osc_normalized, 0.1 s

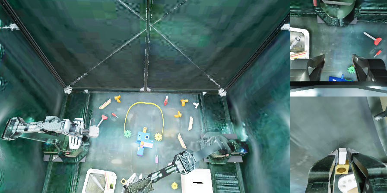R -226 96 31, 6 12 -99, -86 52 1, 12. L 2 336 273, 1 -8 -100, 100 2 1, 52. Camera -226 20 1231, 44 -2 -90, 1 -100 2

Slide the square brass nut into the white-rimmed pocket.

[0.009, 0.002, 0.006, 0.022, 0.012, -0.033, 1.00, 0.000, 0.000, 0.000, 0.000, 0.000, 0.000, -0.98]
